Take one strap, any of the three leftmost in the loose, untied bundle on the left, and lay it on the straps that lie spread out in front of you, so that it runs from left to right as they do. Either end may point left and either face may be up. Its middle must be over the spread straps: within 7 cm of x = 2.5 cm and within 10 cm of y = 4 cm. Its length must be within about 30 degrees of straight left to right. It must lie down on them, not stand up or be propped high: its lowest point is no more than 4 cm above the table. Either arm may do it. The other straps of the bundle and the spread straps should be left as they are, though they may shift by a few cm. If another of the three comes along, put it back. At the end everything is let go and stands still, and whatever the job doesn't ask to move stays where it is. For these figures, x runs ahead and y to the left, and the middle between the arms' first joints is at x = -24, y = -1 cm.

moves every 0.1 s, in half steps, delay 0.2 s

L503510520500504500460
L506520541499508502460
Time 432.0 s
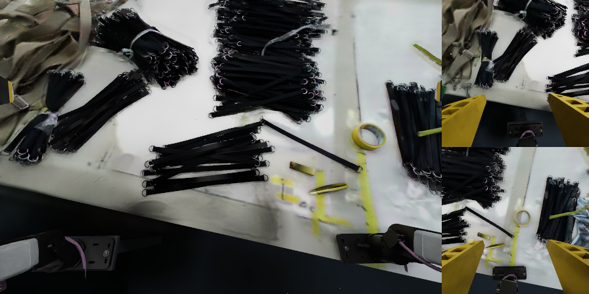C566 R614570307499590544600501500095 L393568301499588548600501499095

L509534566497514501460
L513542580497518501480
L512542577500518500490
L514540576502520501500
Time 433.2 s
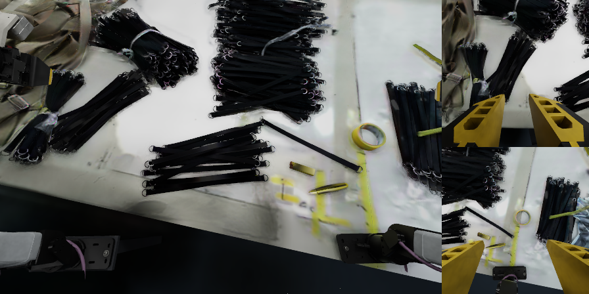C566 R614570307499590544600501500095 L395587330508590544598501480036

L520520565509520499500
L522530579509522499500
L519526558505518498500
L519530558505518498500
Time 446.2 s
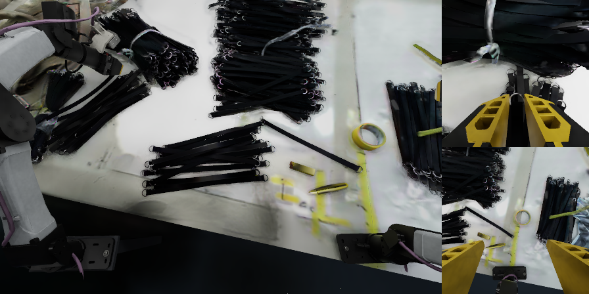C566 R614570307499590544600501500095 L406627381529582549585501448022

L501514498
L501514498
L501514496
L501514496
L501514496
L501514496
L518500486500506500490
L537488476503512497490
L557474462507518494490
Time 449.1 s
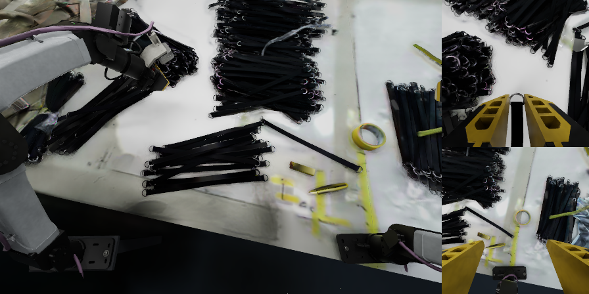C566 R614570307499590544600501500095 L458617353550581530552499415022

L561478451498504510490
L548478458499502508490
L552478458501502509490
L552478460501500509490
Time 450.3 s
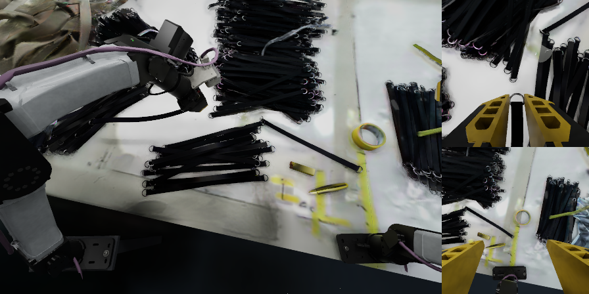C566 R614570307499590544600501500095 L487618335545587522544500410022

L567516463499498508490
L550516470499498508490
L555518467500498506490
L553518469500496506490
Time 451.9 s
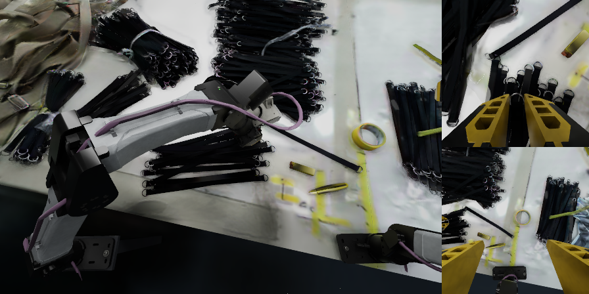C566 R614570307499590544600501500095 L524631314541589519542500409022

L515528495
L517530496
L515526493
L515520495
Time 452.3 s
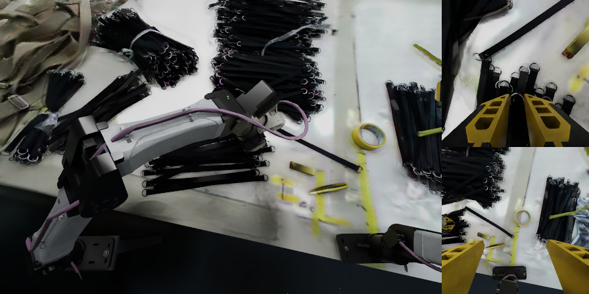C566 R614570307499590544600501500095 L526635312540590518543500410022

L511516498
L511518500
L509522499
L505524498
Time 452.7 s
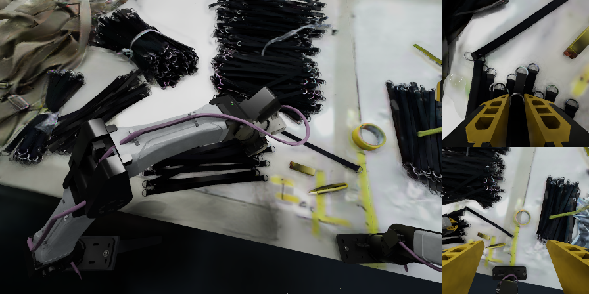C566 R614570307499590544600501500095 L528637311540590519543500410022

L502520494
L500516496
L498516495
L498516495
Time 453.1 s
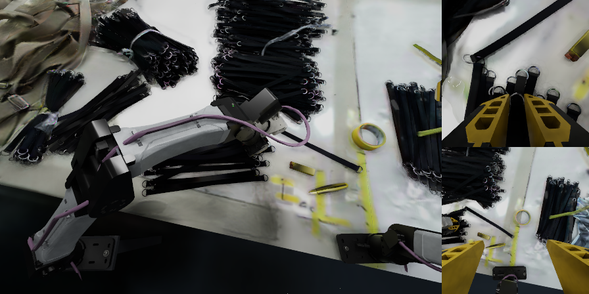C566 R614570307499590544600501500095 L529637312541589520543500410022

L498518495
L496518494
L495516496
L496510499
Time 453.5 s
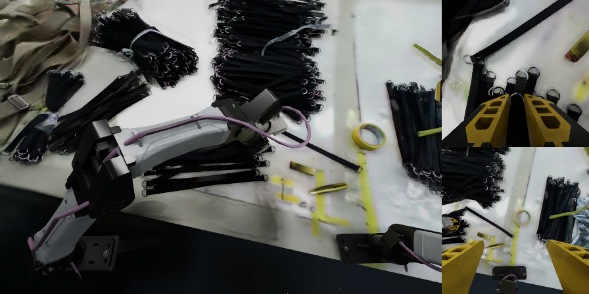C566 R614570307499590544600501500095 L529638311540589520543501410022

hold
hold
L500496500
L500496500
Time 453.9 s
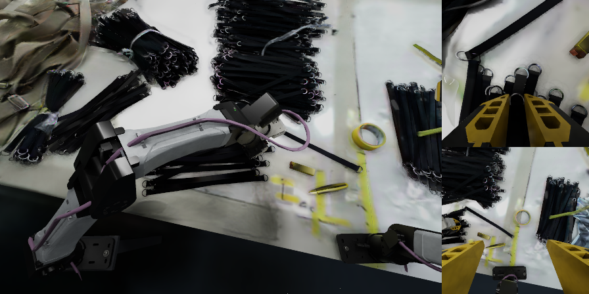C566 R614570307499590544600501500095 L528640311539590520543502410022

L500496500
hold
L500496500
L500496500
hold
hold
L500496500498500499514
L500496500500500500511
L500496500500500500509
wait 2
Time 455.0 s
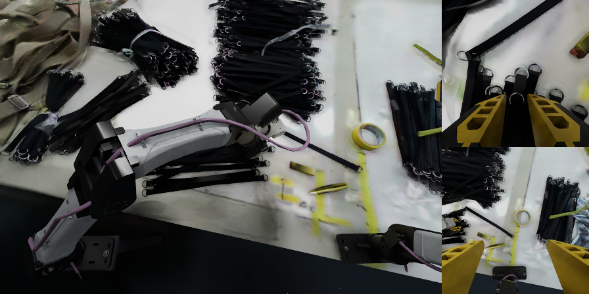C566 R614570307499590544600501500095 L528640311539590520543502410032

hold
L500480500
L498464499
L491432496
L485406494
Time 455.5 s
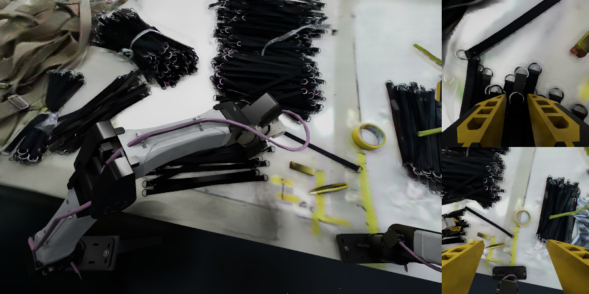C566 R614570307499590544600501500095 L528640311538590520543502410032

L471382487
L463356484505500493500
L463354484505500491500
L460376483505500493500
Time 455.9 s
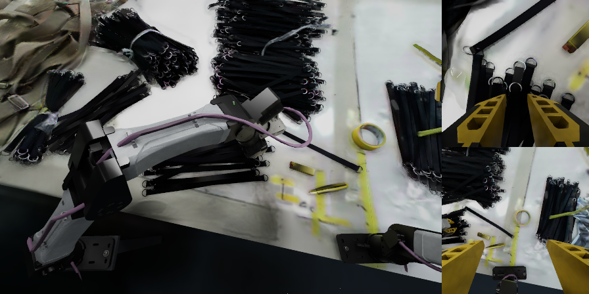C566 R614570307499590544600501500095 L525630309536591519543501410032

L467430485
L475474488
L483496494
L486496497
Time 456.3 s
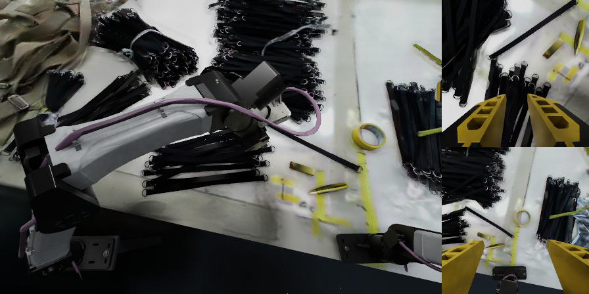C566 R614570307499590544600501500095 L522615307540589521543502410032

L492490499
L492488499
L494486500
L495484502
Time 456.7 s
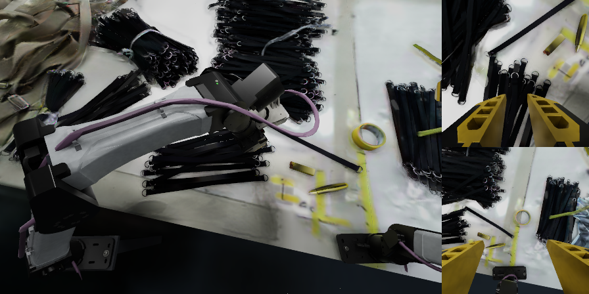C566 R614570307499590544600501500095 L521617306538590520543502410032

L499480504
L499484504
L499492502
L501498503
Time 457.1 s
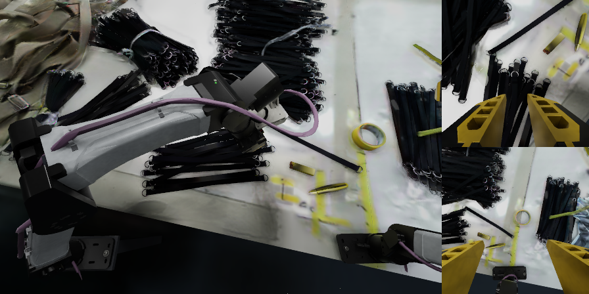C566 R614570307499590544600501500095 L520615306539590520543502410032

hold
L502504501
L502504501
L502504501
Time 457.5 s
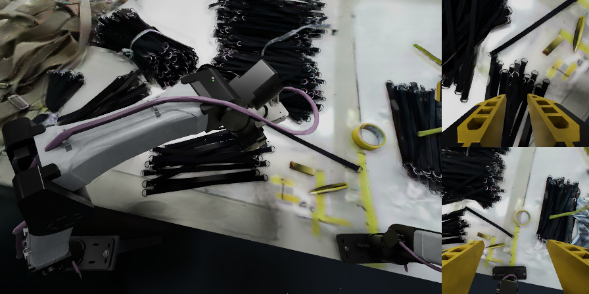C566 R614570307499590544600501500095 L520614306539590521544502410032

L502504501
L502504501
L502504501
hold
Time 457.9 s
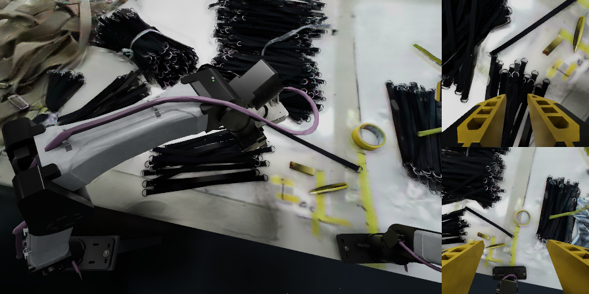C566 R614570307499590544600501500095 L520614306539590521543502410032

hold
hold
hold
hold
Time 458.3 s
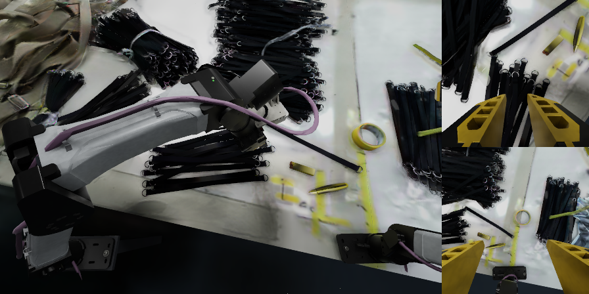C566 R614570307499590544600501500095 L520614306539590521543502410032

hold
hold
hold
hold
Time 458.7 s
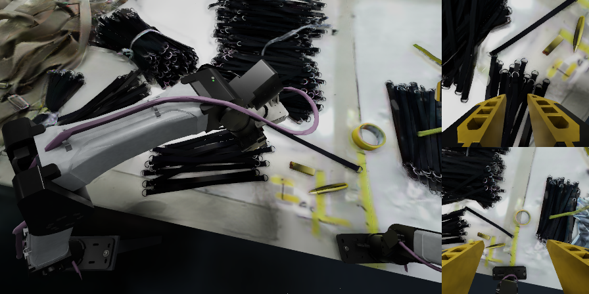C566 R614570307499590544600501500095 L520614306539590521543502410032

done
